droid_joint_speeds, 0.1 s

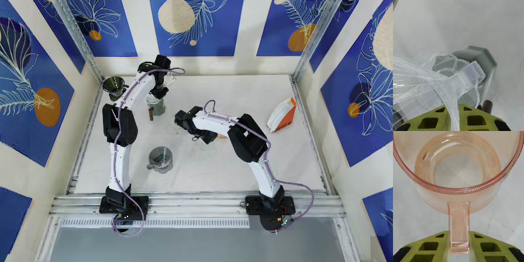R joints 50 124 96 -69 33 103, 317 -72 61, 33 -43 -84, -77 -64 3, 14. L joints -18 125 121 -65 -18 28, 497 193 158, 42 19 -89, -59 -69 -42, 5. Camera -207 -15 950, 52 2 -85, 0 -100 -2

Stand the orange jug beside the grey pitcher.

[-0.02, -0.13, -0.08, 0.68, -0.01, -1.32, 1.00, -0.01, 0.07, 0.13, -0.11, -0.01, -0.02, 1.00]
